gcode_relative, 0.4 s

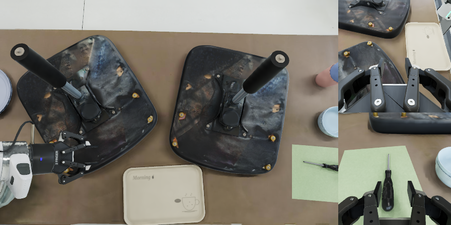R 380 -685 64, 19 84 -51, 98 -22 1, 46. L 422 224 231, 5 -73 -68, -100 -7 0, 45. Camera 450 15 874, 15 -1 -99, 1 -100 1

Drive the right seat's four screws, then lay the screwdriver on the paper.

T1 G91 G1 X-4.8 Y-22.9 Z50.7 A-7.8 B1.4 C-0.1 S45.5
T2 G91 G1 X0.0 Y0.0 Z0.0 A0.0 B0.0 C0.0 S44.6
